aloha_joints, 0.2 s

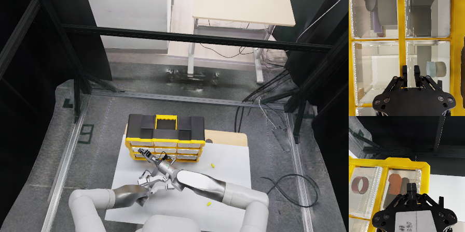R joints 58 21 -88 -100 -30 20 7, 431 196 285, 50 84 -20, 10 17 98, 0. L joints -45 34 112 -80 6 30 56, 474 79 100, 90 -43 1, 0 0 -100, 12. Camera 56 15 1346, 48 3 -87, 10 -99 2
[-0.790, 0.596, 1.963, -1.402, 0.096, 0.523, 0.980, 0.17, 1.013, 0.373, -1.530, -1.752, -0.516, 0.354, 0.121, 0.00]

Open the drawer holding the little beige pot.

[-0.790, 0.596, 1.963, -1.400, 0.097, 0.520, 0.983, 0.00, 1.012, 0.372, -1.534, -1.754, -0.518, 0.354, 0.125, 0.00]
